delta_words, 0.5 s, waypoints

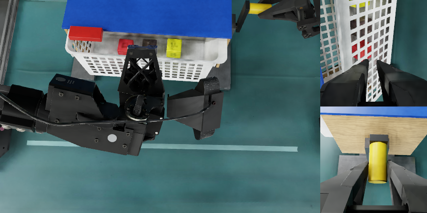R 196 484 343, -77 64 2, 5 2 100, 19. L -31 495 204, 4 77 64, -2 64 -77, 8. Camera 690, -1 96 29, 100 1 0

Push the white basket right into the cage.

R right 1 away 4 tipaway 1 close 19 L right 3 down 49 away 33 tipaway 13 cw 1 close 8
